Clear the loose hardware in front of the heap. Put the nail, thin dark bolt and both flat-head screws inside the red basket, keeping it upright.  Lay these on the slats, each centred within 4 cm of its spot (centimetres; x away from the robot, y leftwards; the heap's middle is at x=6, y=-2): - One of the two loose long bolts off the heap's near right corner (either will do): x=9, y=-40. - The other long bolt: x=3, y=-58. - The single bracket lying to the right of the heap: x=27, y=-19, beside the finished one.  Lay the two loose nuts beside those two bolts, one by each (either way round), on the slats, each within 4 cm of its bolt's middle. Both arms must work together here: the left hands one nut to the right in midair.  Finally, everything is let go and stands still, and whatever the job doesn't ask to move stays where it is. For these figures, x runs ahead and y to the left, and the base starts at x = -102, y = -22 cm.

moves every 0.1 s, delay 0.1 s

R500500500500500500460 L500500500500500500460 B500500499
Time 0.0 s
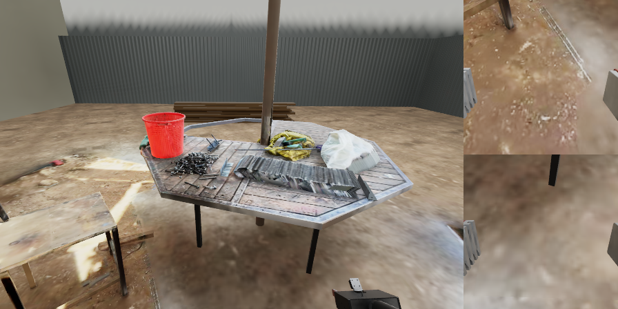C522 R593678380500567574600497503070e598640254 L393693363497568573600503501070e392642237 E500523

R501500500500500500460 L498498501501500500460
R501500500500500500460 L498498501501500500460
R500499501500500500470 L499499501500500500472
R500499500500500500482 L500499500500500500484
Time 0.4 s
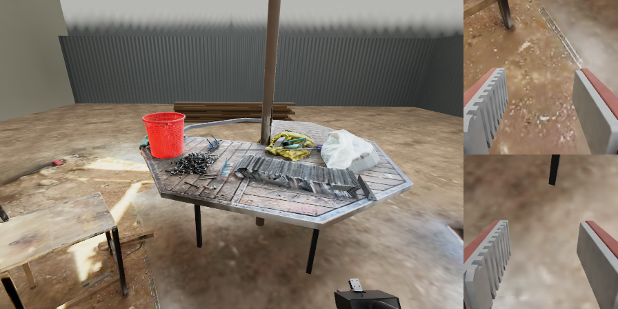C522 R593679379500567574600497503025e598640254 L393693363497568573600503501025e392642237 E500523

R501500500501500500493 L499499500500500500494
hold
hold
hold
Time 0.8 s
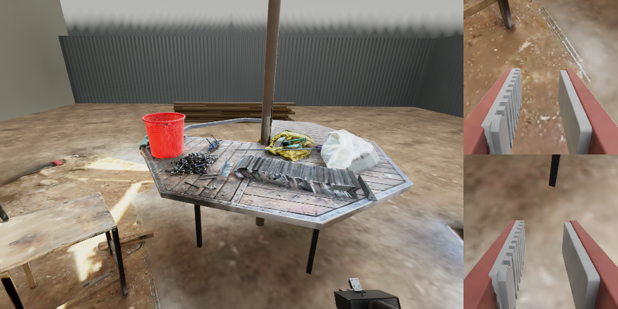C522 R592678380500566575600497503020e598640254 L393693363497568573600503501020e392642237 E500523

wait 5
L498499501501500501500e501500500
L494496503502500502500e497500500
L489493506503501503500e490499501
L483489509504502504500e485498502
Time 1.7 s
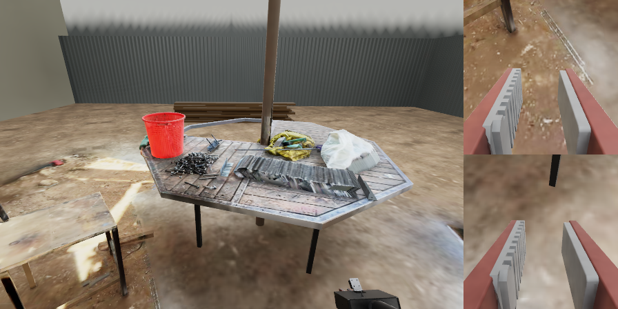C522 R592678380500566575600497503020e598640254 L391691364496566575600506501020e390642237 E500523

L478484512505503506500e480496503
L474479514506504507500e475495504
L470474516507505509500e471493504
L467469518508505510500e467490505
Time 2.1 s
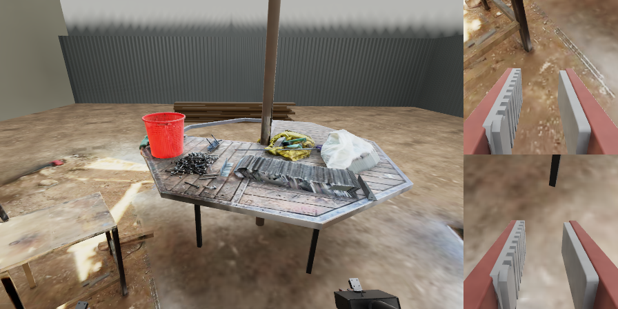C522 R592678380500566575600497503020e598640254 L379683370493559580599516496020e379639238 E500523

L465463519509506511500e463487505
L465456521510507512500e461484506
L466450521511508514500e458479507
L468444521511509515500e457475507
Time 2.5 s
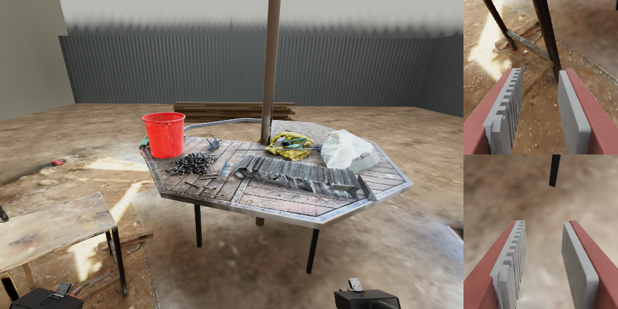C522 R592678380500566575600497503020e598640254 L364665378493545589593535490020e363632241 E500523

L471439521511511515500e457471508
L476434520511512516500e457466509
L481430518511512517500e457460509
L488426516512513518500e459455509
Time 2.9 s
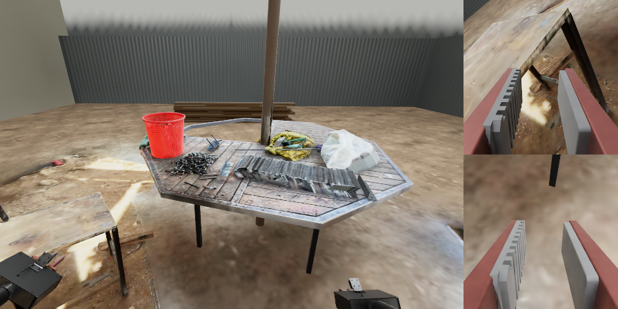C522 R592678380500566575600497503020e598640254 L354637387500528596579559482020e345617244 E500523

L494422513511515519500e461449509
L503422510510516519500e465445510
L510422506510516519500e468440509
L517424502509517521500e474436509
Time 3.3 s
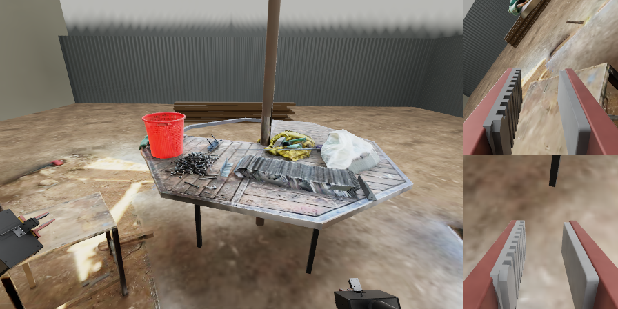C522 R592678380500566575600497503020e598640254 L354607391515516598558578478020e331598248 E500523

L525428498508518522500e480433508
L533432493507518523500e486430507
L539437489506518522500e492427506
L543444485505519523500e499427505
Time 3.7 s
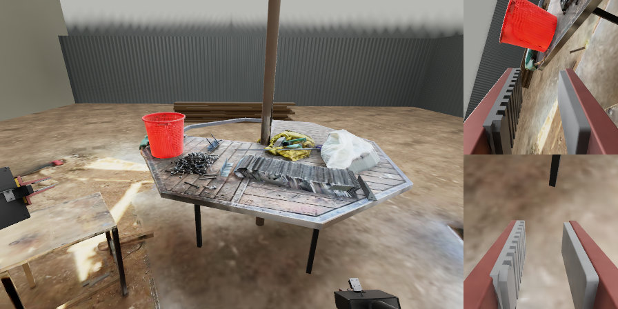C522 R592678380500566575600497503020e598640254 L368573389540514591519596478020e323565251 E500523

L547452480503519523500e506426504
L550461476501519523500e513426503
L550468473500519523500e520429501
L550476470499518523500e527432500
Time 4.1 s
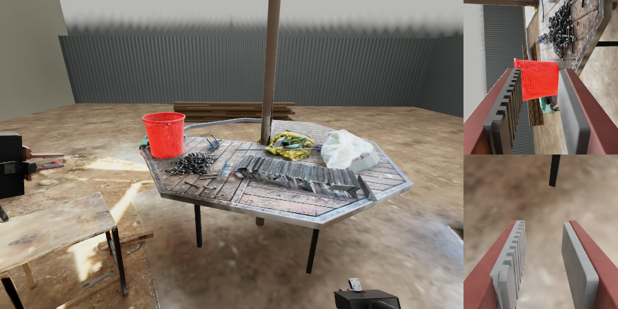C522 R592678380500566575600497503020e598640254 L389555379558528576479596481020e328534253 E500523

L549485467498517523500e533435499
L547492465497517523500e539439498
L543498464495516523500e543444497
L539504463494515523500e547449496
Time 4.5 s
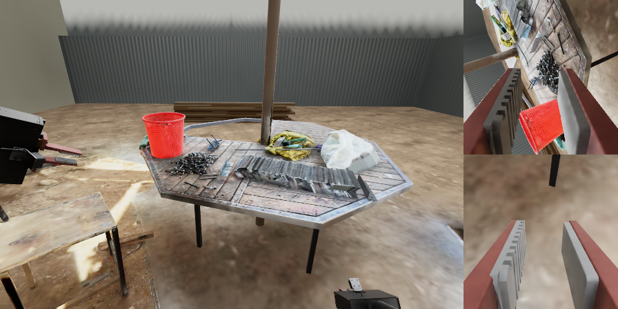C522 R592678380500566575600497503020e598640254 L410550364562552558444582486020e343508252 E500523

L535509461493514522500e550455495
L530512462492512521500e552461494
L525515462492511521500e554466494
L520517463492510520500e553473494
